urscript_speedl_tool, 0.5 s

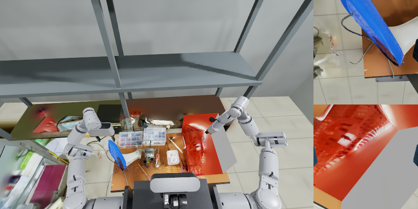R 383 894 541, -3 95 30, 74 -18 65, 94. L -358 930 468, 3 100 -1, 100 -3 0, 94. Camera 1224, -1 76 65, 100 1 0

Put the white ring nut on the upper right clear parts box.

speedl(in_tool([0.122, -0.243, 0.181, 0.08, 0.16, 0.01]), a=5) # right
rq_move(0) # right
speedl(in_tool([0.000, 0.000, 0.000, 0.00, 0.00, 0.00]), a=5) # left
rq_move(0) # left
